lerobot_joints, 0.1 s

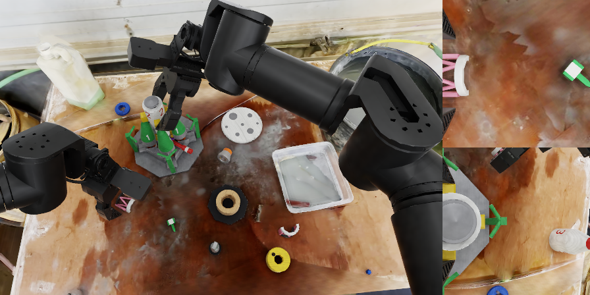R joints -88 -8 89 -58 -37 33 64, 547 121 155, -9 49 -86, 98 18 0, 74. L joints -104 56 -127 -117 8 28 -59, 383 230 19, 0 0 -100, -86 51 0, 72. Camera 155 -5 761, 44 -3 -90, -7 -100 0
{"right_j1.pos": -88.2, "right_j2.pos": -8.3, "right_j3.pos": 89.0, "right_j4.pos": -57.5, "right_j5.pos": -37.5, "right_j6.pos": 32.5, "right_j7.pos": 64.4, "right_grip.pos": 69, "left_j1.pos": -103.7, "left_j2.pos": 55.9, "left_j3.pos": -126.7, "left_j4.pos": -116.6, "left_j5.pos": 8.0, "left_j6.pos": 27.9, "left_j7.pos": -59.3, "left_grip.pos": 66}

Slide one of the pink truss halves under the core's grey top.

{"right_j1.pos": -88.2, "right_j2.pos": -8.3, "right_j3.pos": 89.0, "right_j4.pos": -57.5, "right_j5.pos": -37.5, "right_j6.pos": 32.5, "right_j7.pos": 64.4, "right_grip.pos": 30, "left_j1.pos": -103.1, "left_j2.pos": 55.6, "left_j3.pos": -126.9, "left_j4.pos": -116.5, "left_j5.pos": 7.8, "left_j6.pos": 28.0, "left_j7.pos": -58.7, "left_grip.pos": 67}
